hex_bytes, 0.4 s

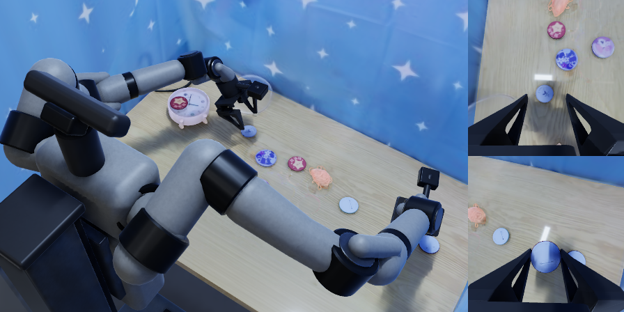R 414 1104 700, 8 82 56, 96 9 -27, 49. L 36 1112 1019, 44 86 -25, -52 1 -86, 68. Camera 1177, 0 78 62, 100 0 0

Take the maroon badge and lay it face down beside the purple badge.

7A083B8807657CF7ADED876A7E28817DD73C7D13CB
